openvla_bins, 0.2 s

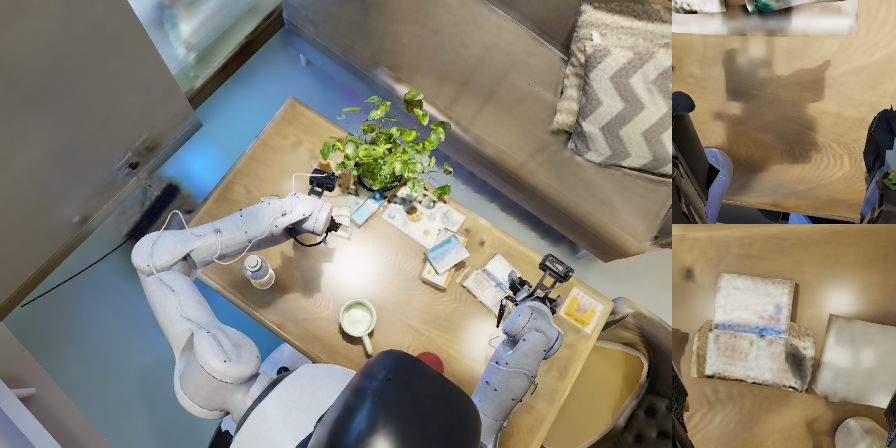R 503 160 1188, 38 -29 88, 80 58 -16, 120. L -44 -7 1259, 9 6 99, 94 33 -10, 93. Camera 1377, 0 -26 -97

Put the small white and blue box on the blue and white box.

126 122 140 121 123 133 255 107 122 133 125 125 117 198
